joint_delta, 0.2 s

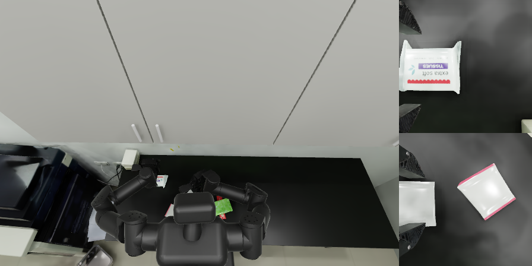R joints -42 -26 73 -109 24 37 80, 299 54 46, -21 27 -94, 80 60 0, 70. L joints -39 53 -59 -111 152 -49 83, 406 284 60, 0 0 -100, 100 1 0, 101. Camera -97 -40 1403, 55 3 -83, 2 -100 -1

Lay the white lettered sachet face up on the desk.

R506493489495488493492490 L520520512470508508465485
